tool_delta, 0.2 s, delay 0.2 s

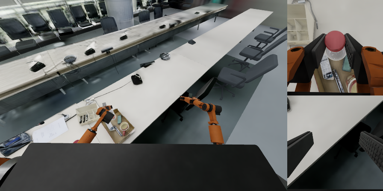R 399 746 564, 0 65 76, 100 3 -2, 73. L -336 786 458, -21 82 54, 93 0 37, 30. Base. Camera 1043, 0 79 61, 100 0 0

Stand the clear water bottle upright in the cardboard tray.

R500500500500500500500 L482501522500500500489 B500500500
